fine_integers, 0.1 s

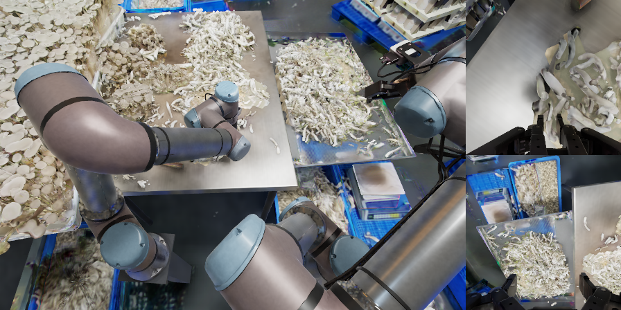R 374 -375 428, 47 -1 -88, 3 100 0, 88. L 450 57 50, 0 0 -100, 76 65 0, 21. Camera -109 2 931, 50 3 -87, 6 -100 0
37409,-37533,42796,389,26557,-115,8760,45008,5651,4952,-13120,-28527,-68,2077

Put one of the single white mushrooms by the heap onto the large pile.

37409,-37534,42798,388,26557,-116,8760,45030,5640,2810,-13873,-28170,-69,2064
